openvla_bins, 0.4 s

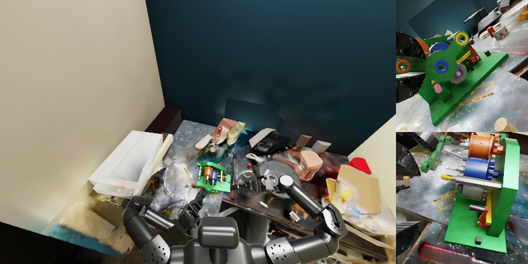R 249 400 1071, -68 39 62, 73 43 53, 69. L 39 406 1074, 42 -36 83, -65 52 55, 19. Camera 1192, 0 -70 -71

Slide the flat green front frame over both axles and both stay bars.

128 128 128 128 128 128 169 140 126 125 148 120 126 0
